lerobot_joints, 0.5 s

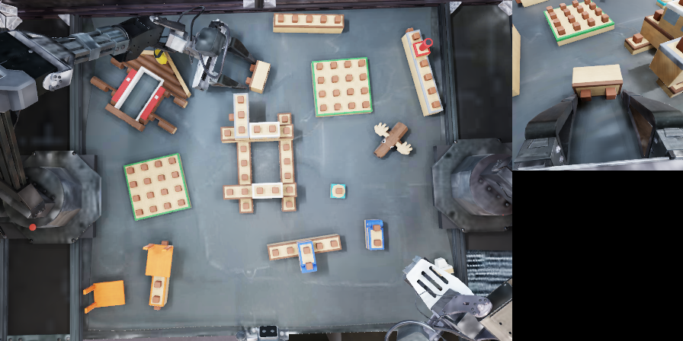R joints 44 -17 36 0 70 1, -178 -291 140, -1 -1 -100, -71 -70 1, 57. L joints 54 38 15 -87 59 137, 270 35 19, -30 -85 -42, -94 33 0, 57. Camera -8 15 856, 7 1 -100, -3 -100 -1
{"right_j1.pos": 44.3, "right_j2.pos": -16.9, "right_j3.pos": 35.6, "right_j4.pos": 0.0, "right_j5.pos": 70.1, "right_j6.pos": 0.8, "right_grip.pos": 88, "left_j1.pos": 54.0, "left_j2.pos": 37.5, "left_j3.pos": 14.7, "left_j4.pos": -87.4, "left_j5.pos": 59.2, "left_j6.pos": 137.1, "left_grip.pos": 88}

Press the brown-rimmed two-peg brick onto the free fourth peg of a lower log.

{"right_j1.pos": 44.3, "right_j2.pos": -16.9, "right_j3.pos": 35.6, "right_j4.pos": 0.0, "right_j5.pos": 70.1, "right_j6.pos": 0.8, "right_grip.pos": 89, "left_j1.pos": 54.0, "left_j2.pos": 37.5, "left_j3.pos": 14.9, "left_j4.pos": -87.8, "left_j5.pos": 58.8, "left_j6.pos": 137.2, "left_grip.pos": 0}
